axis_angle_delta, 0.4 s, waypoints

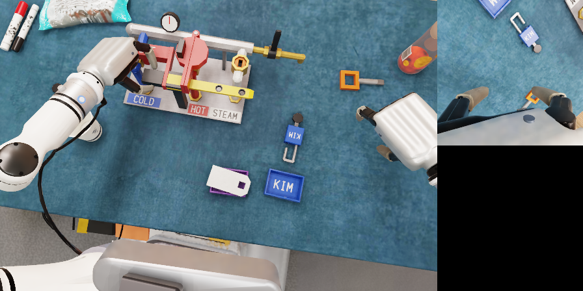R 322 -305 190, 15 14 -98, 72 67 21, 58, tips -3 59 127, -3 137 134, -9 86 77, -27 85 72, -46 91 69. L 386 132 154, 5 -57 -82, 100 1 5, 35, tips -2 67 135, 0 126 142, 10 86 85, 28 87 81, 46 93 78. Camera 127 -52 755, 22 4 -97, 15 -99 -1

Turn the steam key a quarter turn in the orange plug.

right position: 9.6 -0.5 -7.4; rotation: -0.44 0.10 -0.89 21.9; gripper: 6.9; thumb: 0.0 -0.1 0.0; index: 0.0 0.2 0.0
left position: -3.4 7.5 2.9; rotation: 0.64 -0.41 -0.65 16.7; gripper: 4.2; thumb: 0.0 0.1 0.0; index: 0.0 -0.1 0.0
